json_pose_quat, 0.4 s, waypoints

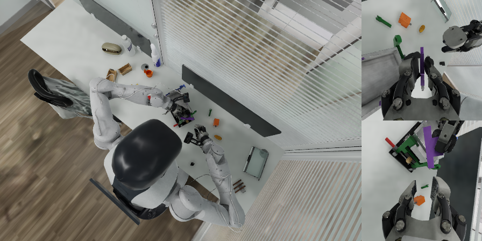R 363 -59 220, 35 74 -58, 72 18 67, 31. L 388 38 224, 26 -80 -54, -59 -57 57, 8. Camera 139 -96 1312, 17 13 -98, 63 -77 1
{"right": {"position": [0.363, -0.059, 0.220], "rotation": [0.040, -0.445, -0.768, -0.458], "gripper": 0.031}, "left": {"position": [0.388, 0.038, 0.224], "rotation": [0.404, 0.848, -0.222, 0.261], "gripper": 0.008}}

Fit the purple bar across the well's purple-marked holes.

{"right": {"position": [0.402, -0.108, 0.164], "rotation": [0.073, -0.615, -0.606, -0.500], "gripper": 0.058}, "left": {"position": [0.403, 0.079, 0.223], "rotation": [0.270, 0.837, -0.195, 0.433], "gripper": 0.000}}
